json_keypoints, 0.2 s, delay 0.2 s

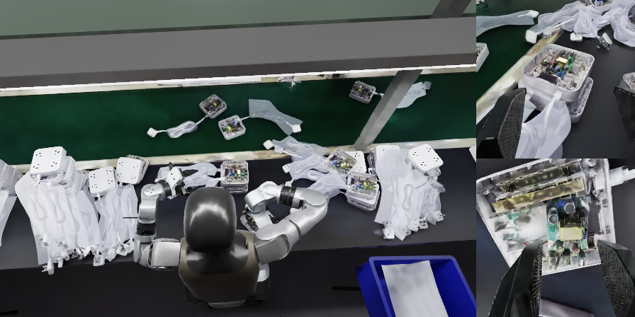R 160 -121 61, -1 -1 -100, -41 91 -1, 36. L 277 66 173, 39 -88 -26, -91 -41 0, 60. Camera -167 -48 1075, 49 -3 -87, -7 -100 -1
{"right": {"points": [160.3, -119.5, 181.5, 171.3, -146.5, 61.7, 147.9, -95.2, 61.3]}, "left": {"points": [229.7, 172.0, 205.1, 240.4, 50.0, 173.5, 313.6, 82.8, 173.2]}}

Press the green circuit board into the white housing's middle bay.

{"right": {"points": [159.9, -117.8, 178.3, 169.9, -144.0, 58.3, 147.0, -93.0, 58.3]}, "left": {"points": [229.7, 171.9, 204.8, 240.3, 49.9, 173.3, 313.6, 82.7, 173.1]}}
